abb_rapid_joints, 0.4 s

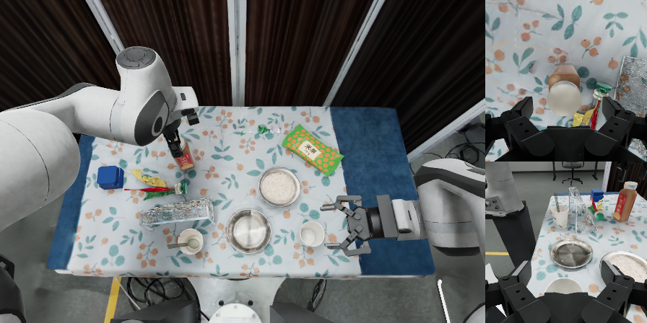R joints -9 4 -26 -150 48 98 156, 311 -256 168, -3 90 -44, 100 3 -1, 85. L joints 2 11 -11 -125 3 136 13, 545 156 171, -1 0 -100, -94 -34 1, 85. Camera 186 -40 880, 39 0 -92, 2 -100 1
T_ROB_R: MoveAbsJ [-9.0,4.1,-25.8,-149.7,48.1,97.8,155.8], vmax, fine, tool0;
T_ROB_R: g_MoveTo 84.7;
T_ROB_L: MoveAbsJ [1.5,11.2,-11.5,-125.1,3.0,135.6,13.2], vmax, fine, tool0;
T_ROB_L: g_MoveTo 84.9;

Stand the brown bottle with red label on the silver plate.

T_ROB_R: g_MoveTo 84.9;
T_ROB_L: MoveAbsJ [1.2,16.7,-11.1,-125.8,5.0,142.0,11.0], vmax, fine, tool0;
T_ROB_L: g_MoveTo 85.0;
